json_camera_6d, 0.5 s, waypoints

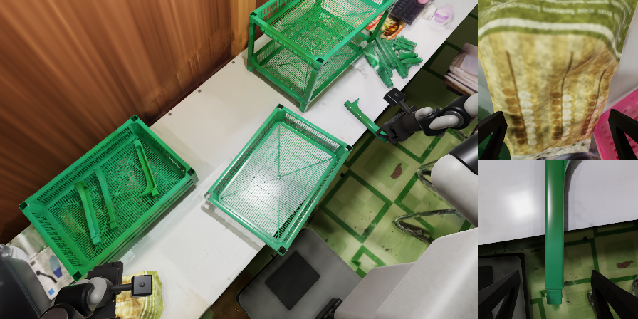R 465 -100 930, -26 5 96, 80 -55 25, 63. L -296 335 705, 2 54 84, 16 83 -54, 89. Camera 861, 0 -40 -92
{"right": {"position": [0.465, -0.100, 0.930], "rotation": [-0.546, -0.832, -0.100, 0.797, -0.552, 0.246], "gripper": 0.063}, "left": {"position": [-0.296, 0.335, 0.705], "rotation": [0.987, -0.143, 0.070, 0.158, 0.827, -0.540], "gripper": 0.089}}

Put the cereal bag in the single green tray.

{"right": {"position": [0.459, -0.094, 0.957], "rotation": [-0.553, -0.828, -0.097, 0.792, -0.558, 0.250], "gripper": 0.065}, "left": {"position": [-0.295, 0.355, 0.725], "rotation": [0.985, -0.155, 0.070, 0.170, 0.885, -0.434], "gripper": 0.090}}
